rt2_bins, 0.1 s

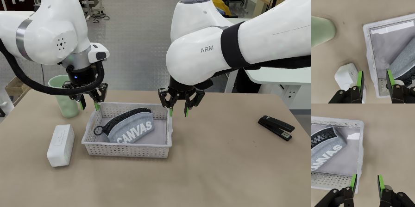R 455 -78 139, 7 0 -100, 5 -100 0, 41. L 487 217 132, 6 -1 -100, -10 -99 0, 42. Camera -54 5 581, 78 -1 -62, 0 -100 2

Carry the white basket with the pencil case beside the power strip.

0 127 129 127 128 130 124 126 128 128 128 128 129 129 126
